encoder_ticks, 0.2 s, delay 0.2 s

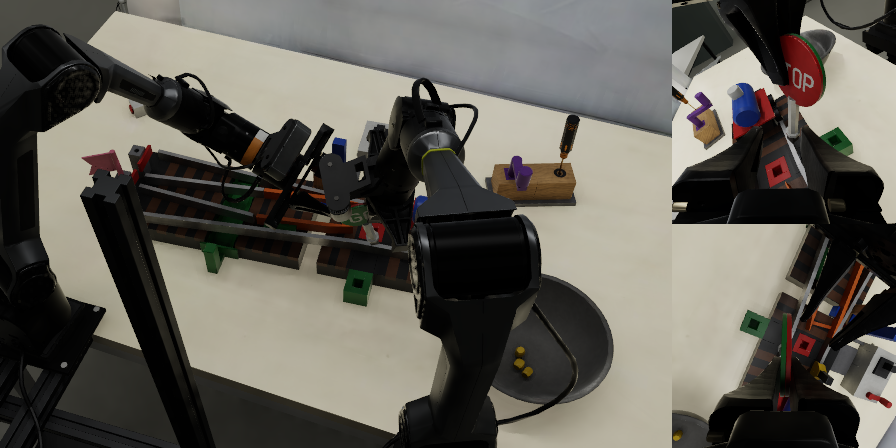R joints 25 86 -58 14 52 -102, 261 -100 169, 14 27 -95, 81 53 26, 6. L joints -27 111 -53 85 -56 -16, 283 -43 141, 2 -93 -37, -91 14 -39, 34. Camera -360 -317 960, 57 25 -78, 40 -92 0
2329,3026,1387,2203,2644,883,6,1737,3307,1442,3012,1410,1861,34

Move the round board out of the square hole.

2329,3026,1387,2203,2644,883,0,1723,3348,1395,3059,1383,1820,34
